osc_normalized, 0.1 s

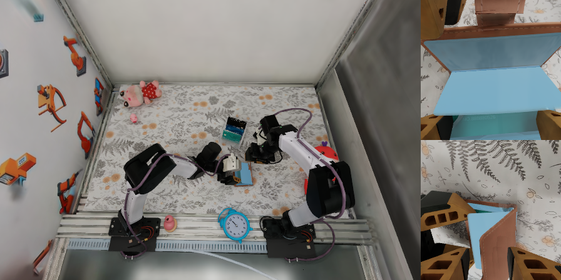R 263 -171 84, -1 38 -93, -2 -93 -38, 31. L 232 -117 27, -1 -88 -48, -100 2 -1, 66. Camera -118 -12 946, 48 2 -87, 2 -100 -1

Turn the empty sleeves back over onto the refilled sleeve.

[0.000, 0.000, 0.000, 0.000, 0.000, 0.000, 0.36, 0.000, 0.000, 0.000, 0.000, 0.000, 0.000, -0.42]
